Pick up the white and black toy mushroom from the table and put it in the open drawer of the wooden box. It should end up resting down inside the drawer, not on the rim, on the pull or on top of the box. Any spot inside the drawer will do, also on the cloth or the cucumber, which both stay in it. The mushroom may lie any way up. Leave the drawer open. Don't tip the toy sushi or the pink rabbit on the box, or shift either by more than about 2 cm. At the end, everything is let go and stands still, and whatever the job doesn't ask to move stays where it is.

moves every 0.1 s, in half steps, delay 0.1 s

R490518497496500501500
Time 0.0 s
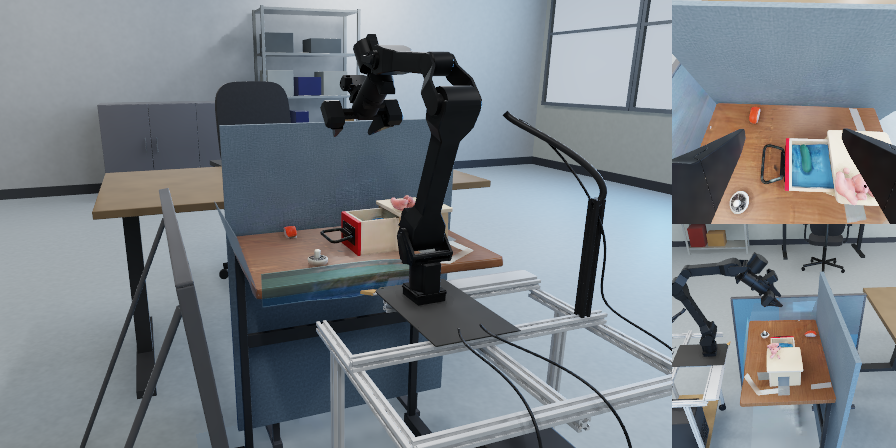C515 R510531573474567570594500535087

R462566487481498501500
R431626467463498499500
R414672439452500494500
R416692410450502487500
R437690388454504480500
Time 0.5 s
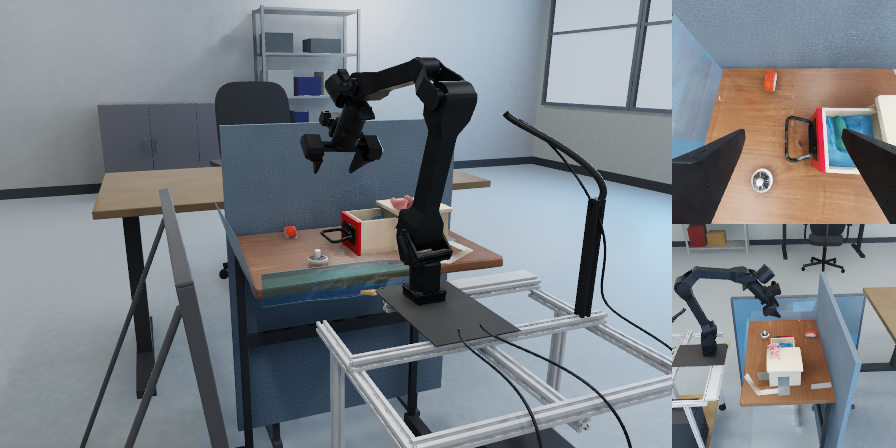C515 R496558565476583550593506535087

R464668383461504476500
R486628398473502477500
R498576435484502483500
R502530473494502492500
R501504496
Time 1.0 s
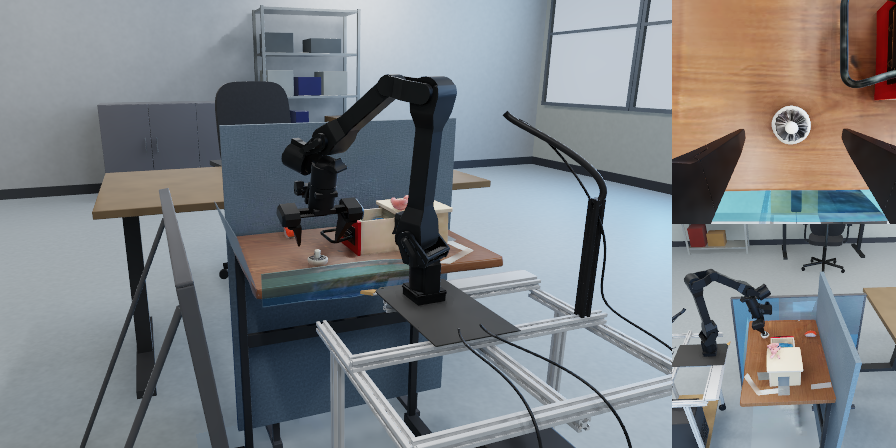C515 R489590542492596528595499532087

hold
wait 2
R500506500500500500485
R498510501500500500485
R498512501
R499510502500500500489
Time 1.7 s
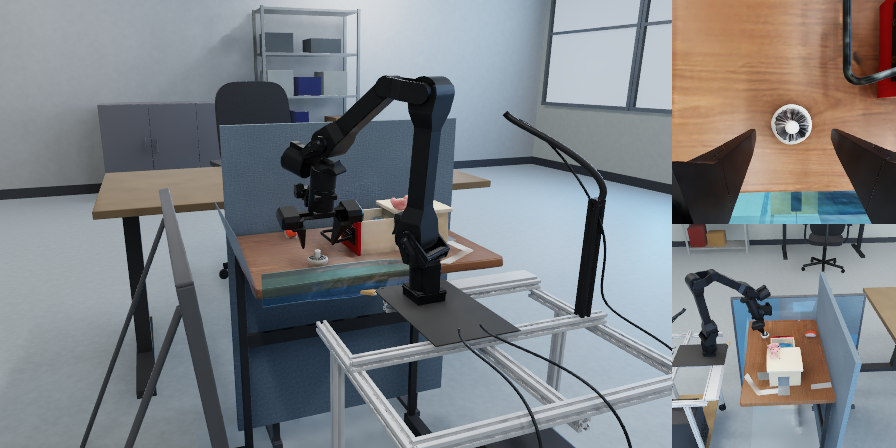C515 R489591542492596528595498532070

R501510502500500500483
R499510502
R499508502
R500508500500500500484
R500508500500500500486
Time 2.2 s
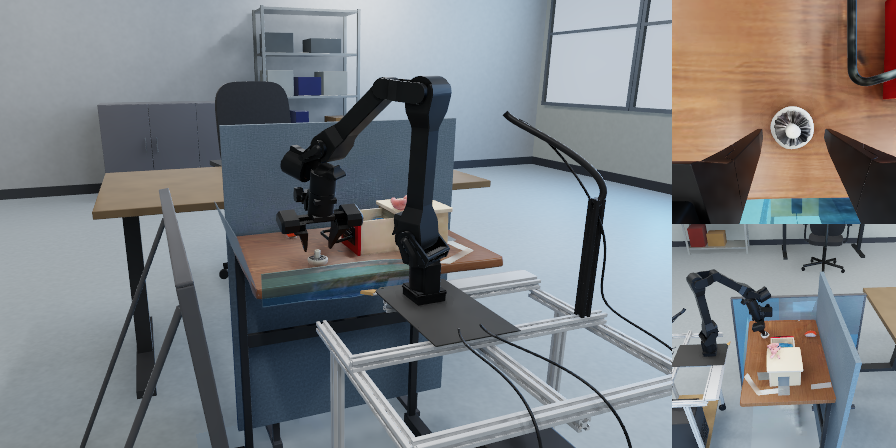C515 R489594543492596528595498531050

R499510502
R499510502
R499510502500500500484
R499508502500500500486
R499508502
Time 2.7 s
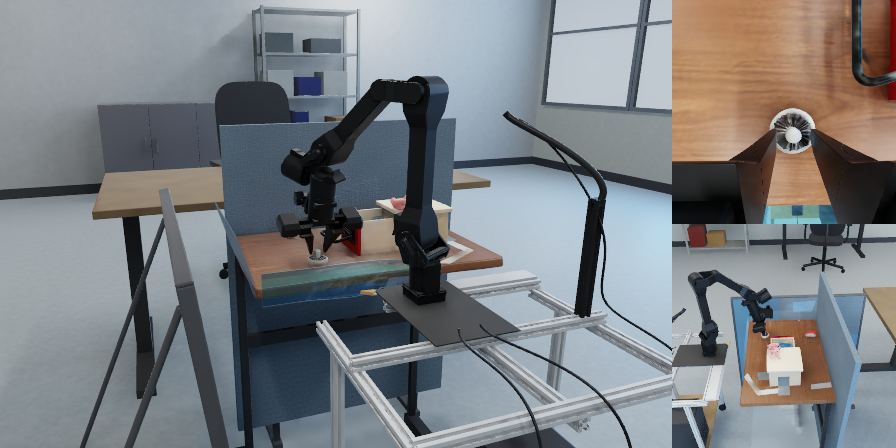C515 R489596543492596528595498531026

R499508502
R499504502500500500473
R500502500500500500476
R500502500500500500489
R501502498500500500491
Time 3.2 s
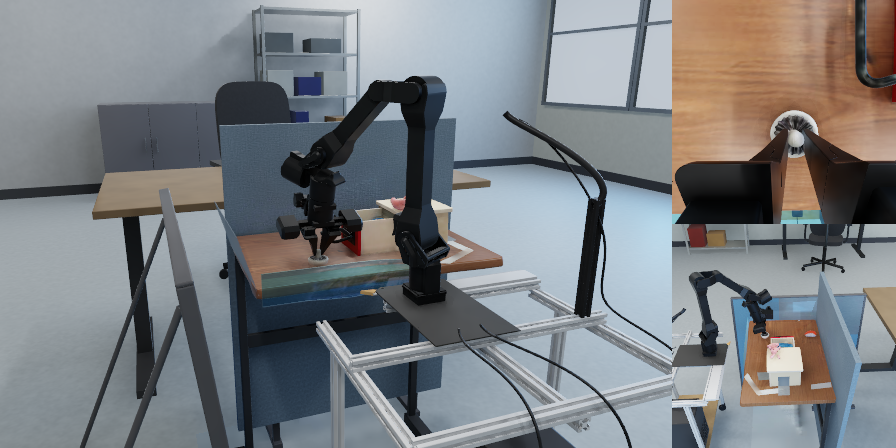C515 R489597544492596528595498531010

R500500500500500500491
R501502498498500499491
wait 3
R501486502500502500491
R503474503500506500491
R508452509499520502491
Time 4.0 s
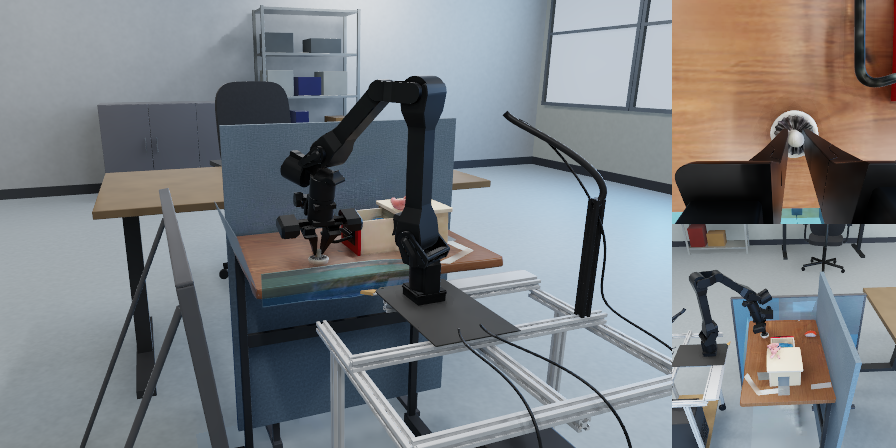C515 R489596544493596528595498531009

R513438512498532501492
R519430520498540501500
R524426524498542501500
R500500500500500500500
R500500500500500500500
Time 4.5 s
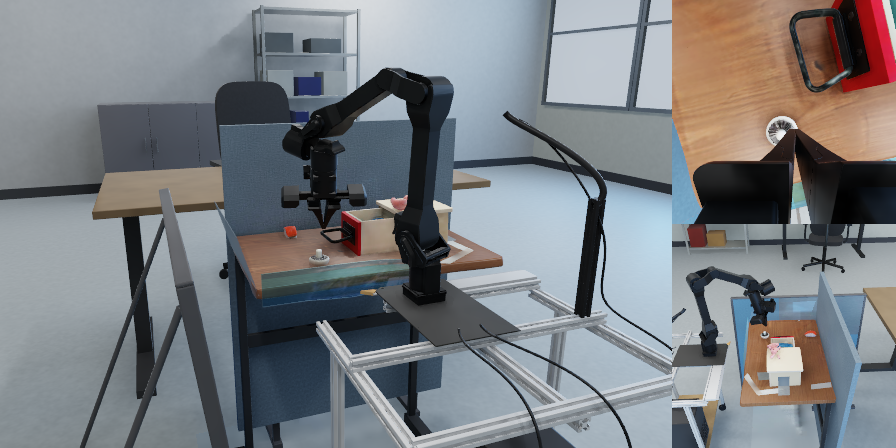C515 R492582547499596527600499505000

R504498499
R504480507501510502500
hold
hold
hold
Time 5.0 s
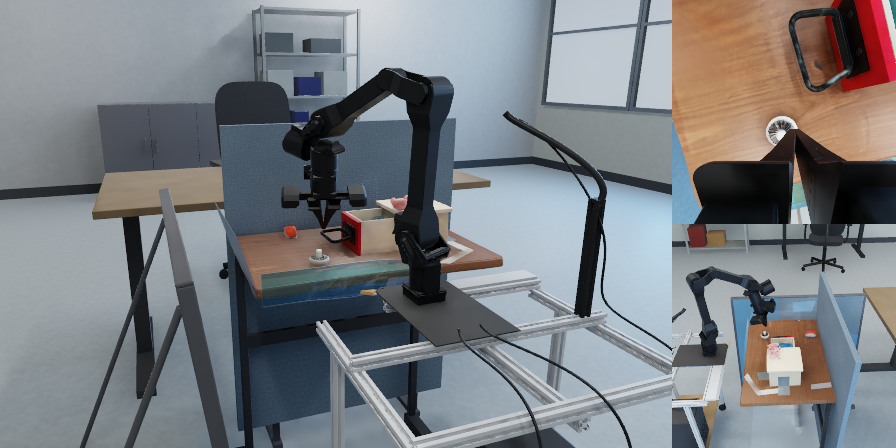C515 R492582547499596527600499505000

hold
R499506498500500500540
R496512493500500500540
R495514490502500499540
R494514492502500499525
R494512492500500500508
R496512493
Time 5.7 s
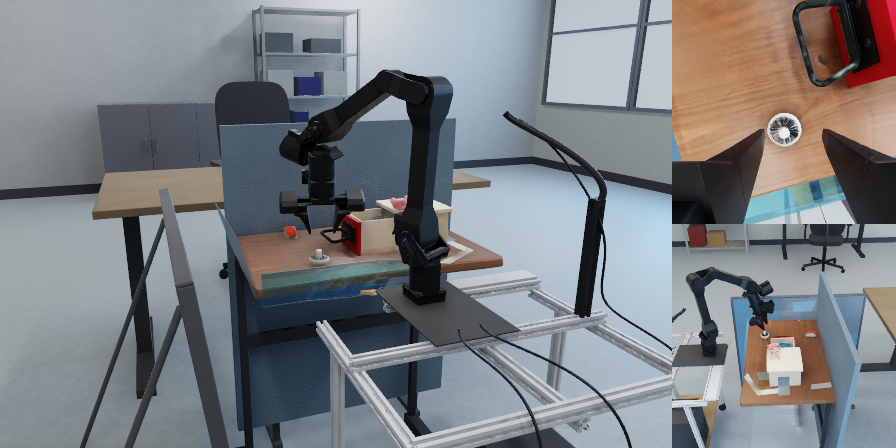C515 R492585546500596528600499506054

R497510495
R497508495
R495508494502500499500
R495510494
R497508495
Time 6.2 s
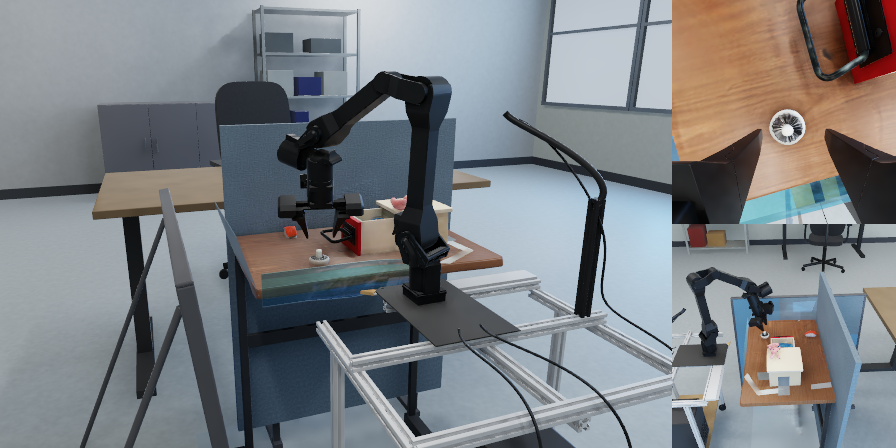C515 R491587544500596529600499506056

R499508496
R497508495
R497508495
R497508497
R497508497
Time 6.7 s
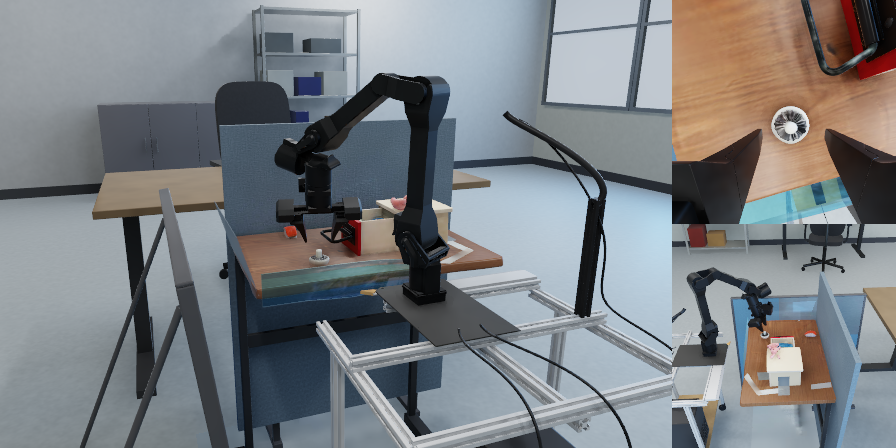C515 R490589543500596529600498506056

R497508495
R497508495
R497506497502498501500
hold
hold
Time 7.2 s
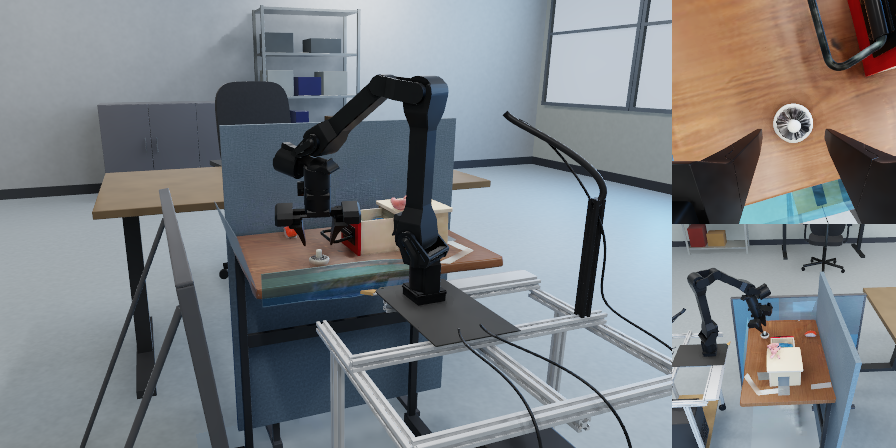C515 R489591542500596529600498506056

hold
hold
R500504500500500500493
R501508502500500500493
R501510502
R501510502500500500494
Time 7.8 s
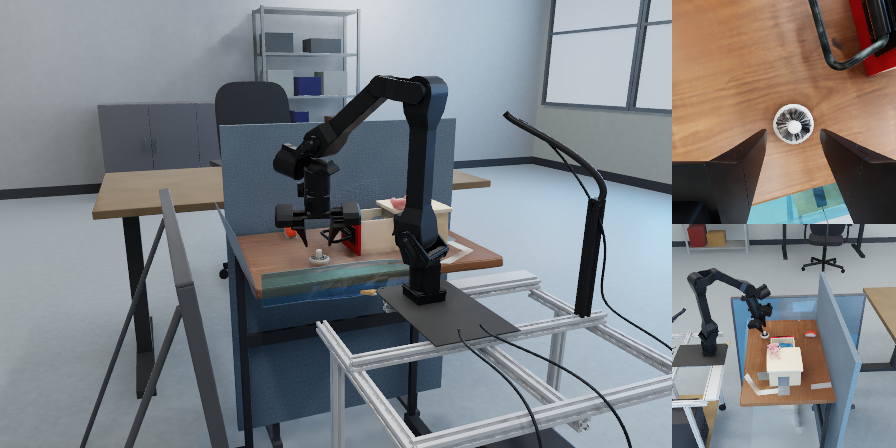C515 R489591542500595530600499506047

R501510502500500500492
R501510502
R499508502
R499508502500500500492
R500508500500500500493
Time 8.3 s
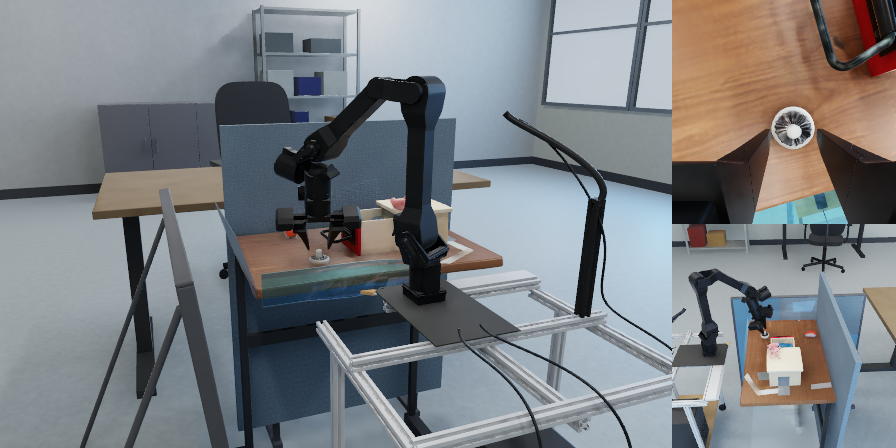C515 R490593543500595530600499506041

R502508501
R501508502
R499510502500500500492
R499510502500500500492
R501510502
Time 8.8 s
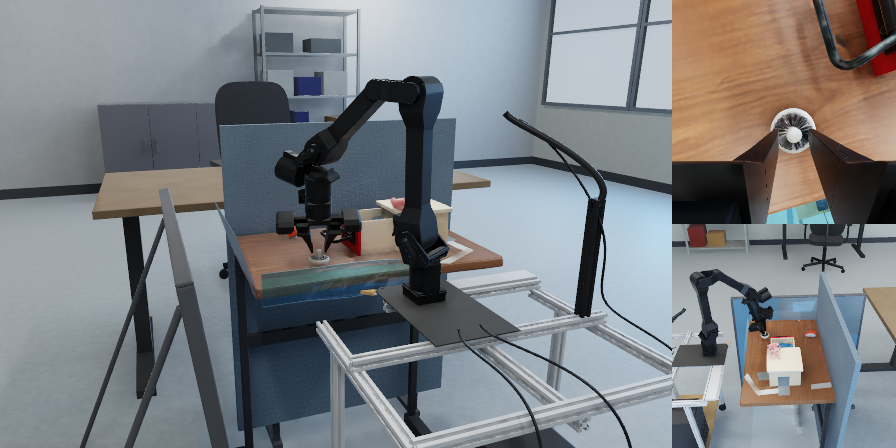C515 R490595544500595530600499505026

R501508502
R499504502498498499473
R498502499498500499474
R498500499500500500489
R500500500500500500491
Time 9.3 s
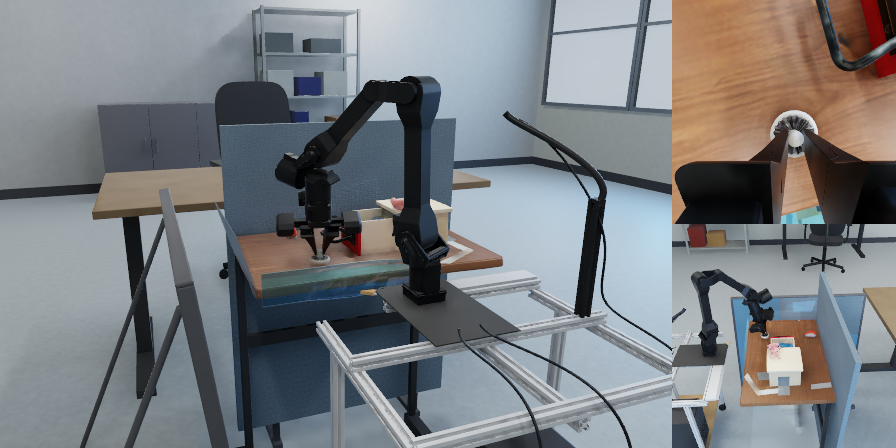C515 R490597544500596530600498506011

R500500500500500500491
R500500500500500500491
R502488501500502500491
R503474503500504500491
R508452509498516501491
R511438514498526501491
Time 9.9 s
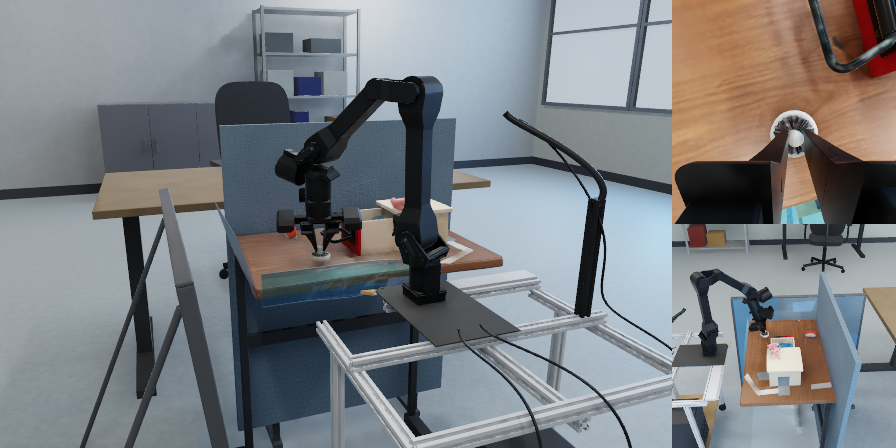C515 R490593544501596529600498503011

R518430518498532501491
R523428521498532501491
R527432527497532503491
R529438528497532503491
R524452524496528501491
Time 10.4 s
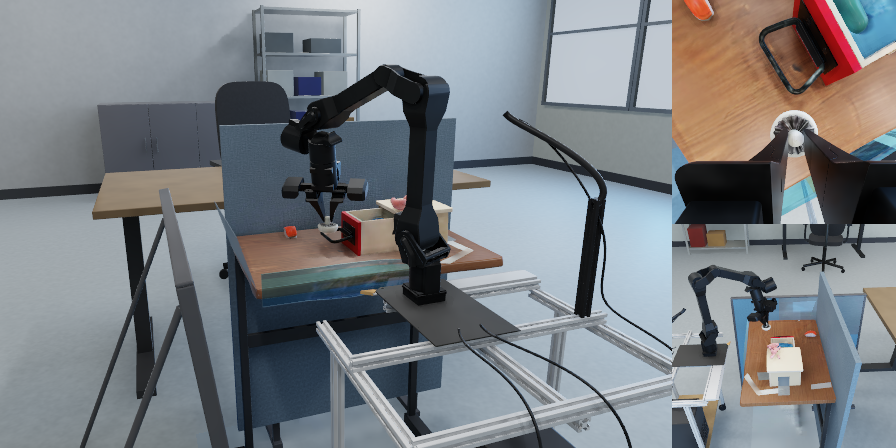C515 R496577550507596526597499477011

R517462520498526501491
R510482509498514501491
R503494503
hold
hold
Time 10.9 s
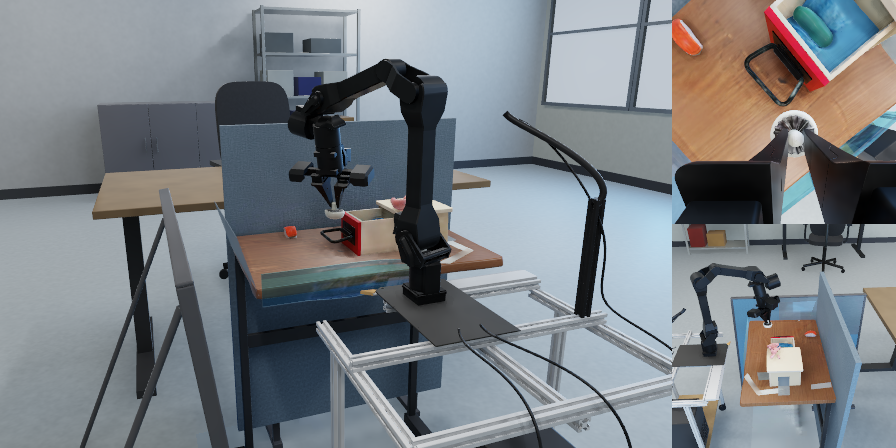C515 R499571553510597523593499463011

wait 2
R508498515500506500491
R537498551498526501491
R572496586495546503491
R600498600493558502491
R605500590493554502491
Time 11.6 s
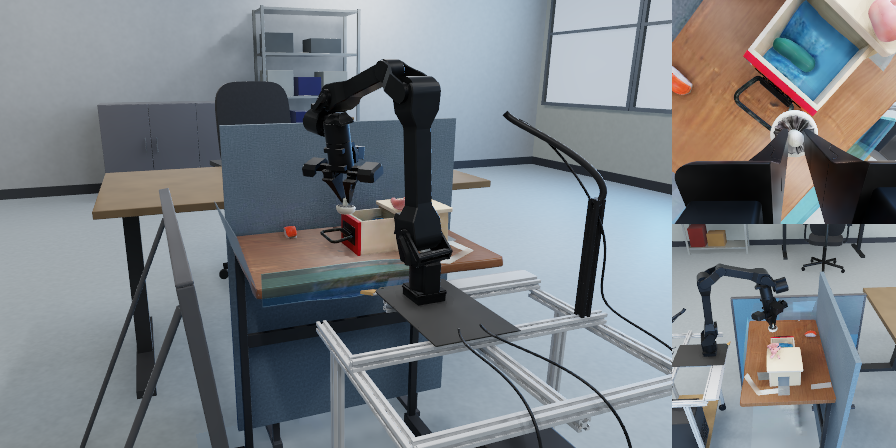C515 R509571565513598518583499445011

R577502558495538503491
R532502524499516502491
R505500506
hold
hold
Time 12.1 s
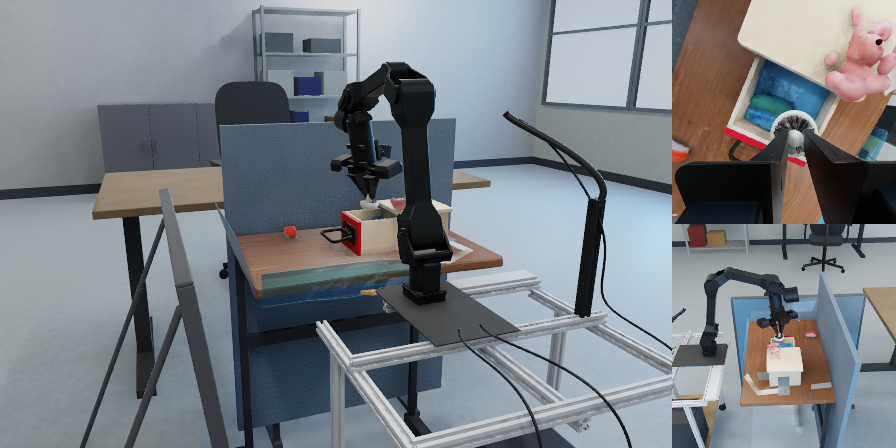C515 R521571575515598512569498428011

hold
R500506500
R500514500
R501518498
R501520498
R500518500
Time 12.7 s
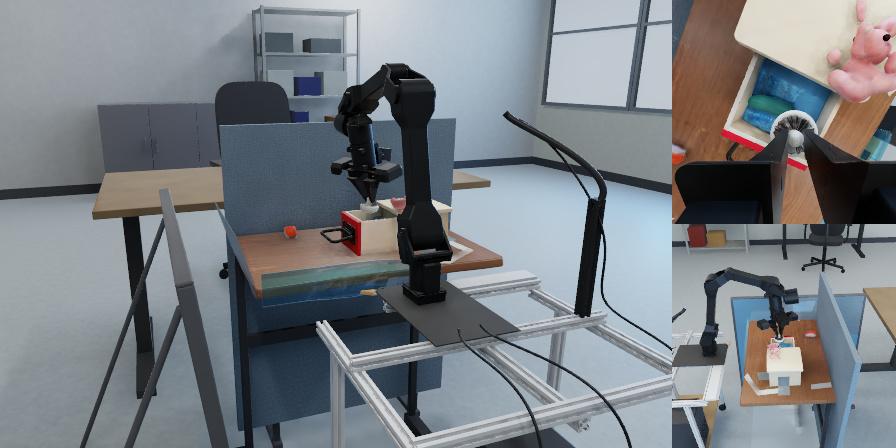C515 R521574575515598512569498428011

R500516500
R500512500
R500512500
R501512498
R500512500
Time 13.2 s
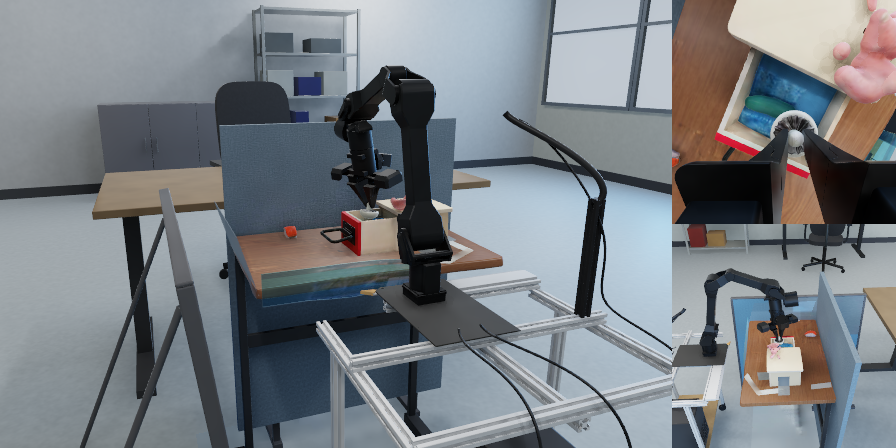C515 R522577575515598512569498428011

R500510500
R500510500
R500510500
R500510500
R501510498
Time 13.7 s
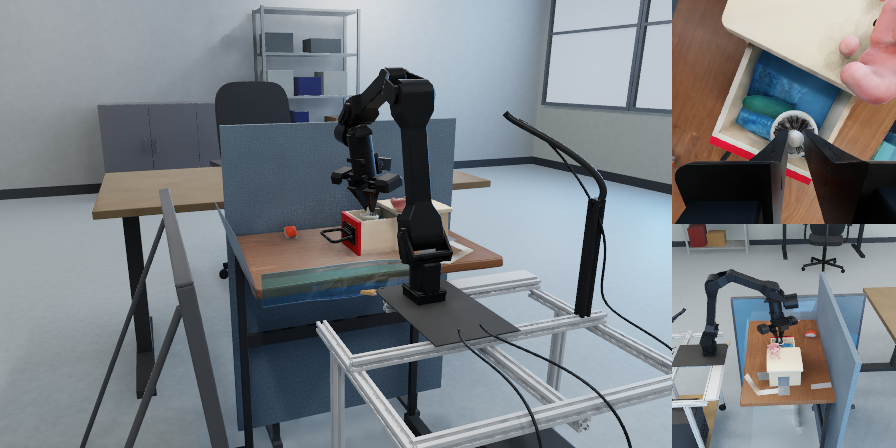C515 R521579575515598512569498428011

R501508498
R500508500
R500510500
R500512500
R500510500
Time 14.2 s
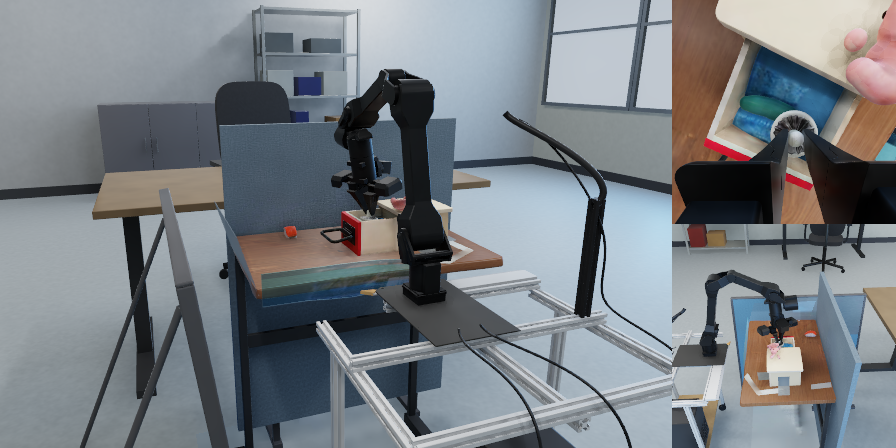C515 R522581574515598512569498428011

R500510500
R500506500
hold
hold
hold
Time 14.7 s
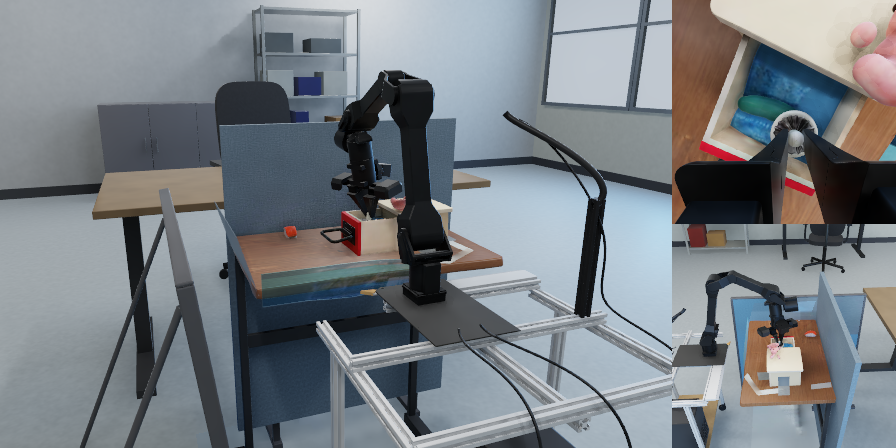C515 R521583575515598512569498428011

hold
R501500498500500500518
R501498498500500500518
R500496500500500500519
R500492500
R498476499500500500507
R497462497500500500507
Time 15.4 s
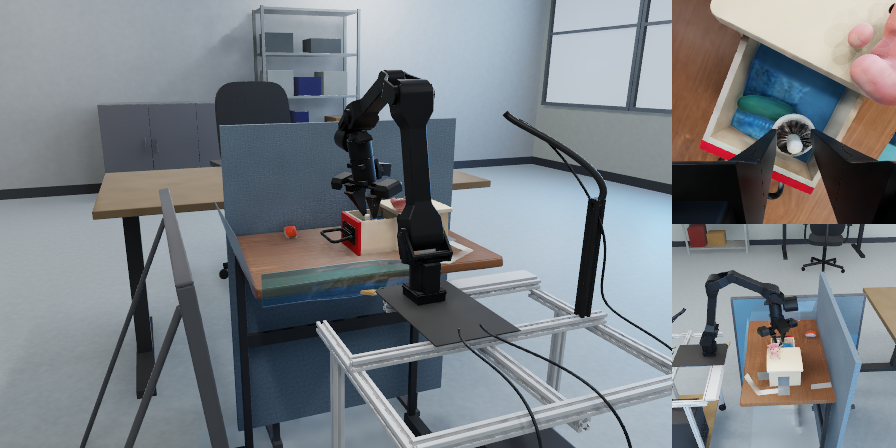C515 R522583574515598512569498428030

R495440496500500500520
R493426494500500500515
R492420493500500500525
R493424494500500500516
R495440494502500501524
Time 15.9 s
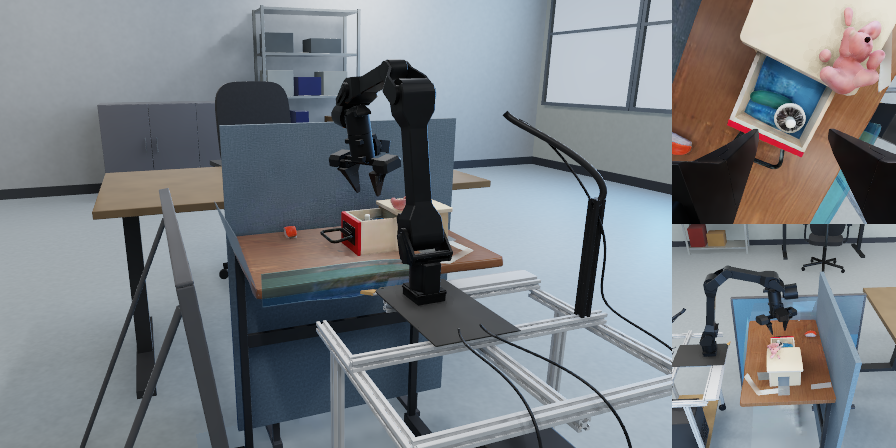C515 R520568573515598512569498428062

R497454495500500500514
R498478499500500500507
R500492500
hold
hold
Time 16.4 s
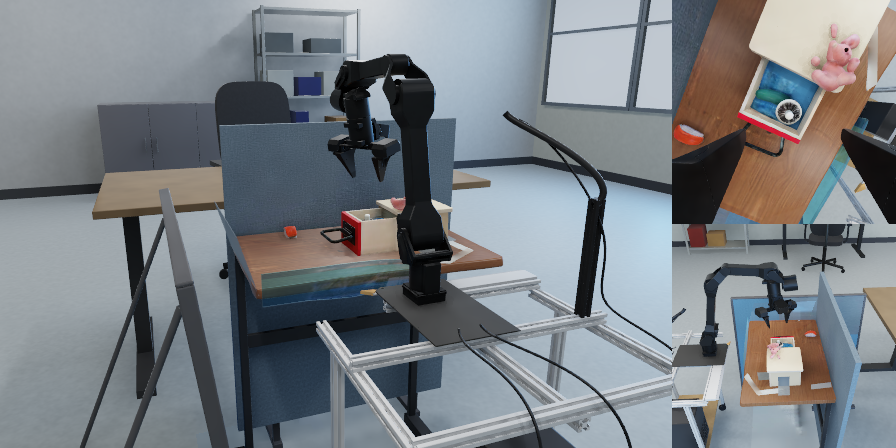C515 R520559572515598512569498428085

hold
hold
hold
hold
hold
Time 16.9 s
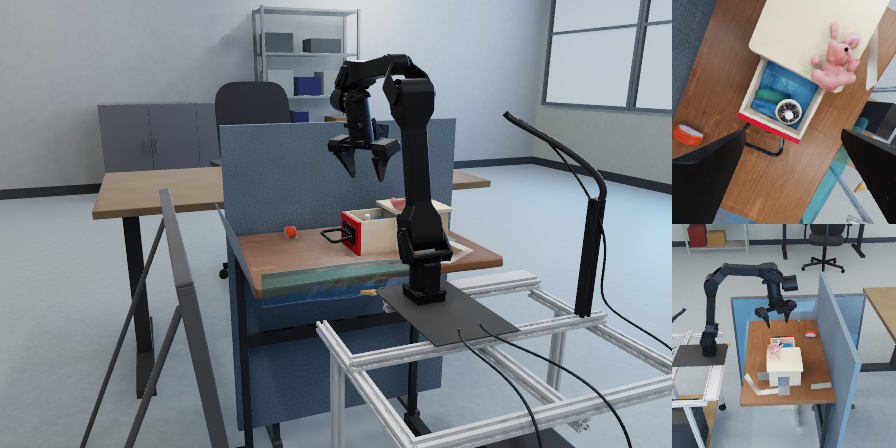C515 R520559572515598512569498428085

hold
hold
hold
hold
hold
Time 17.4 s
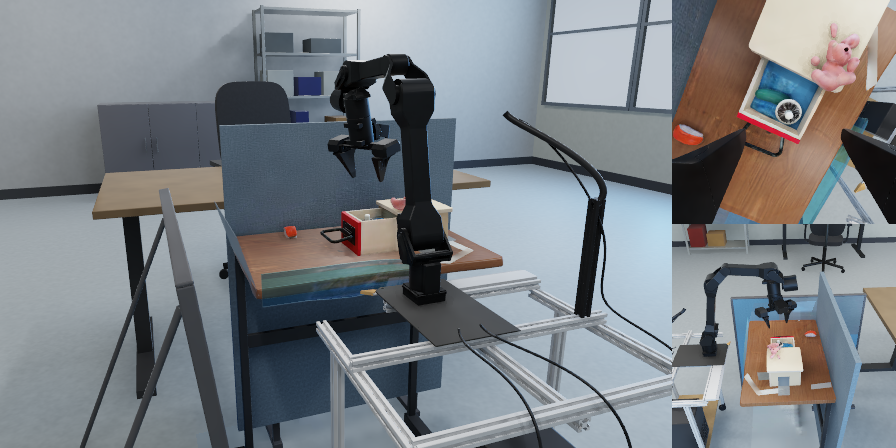C515 R520559572515598512569498428085

hold
hold
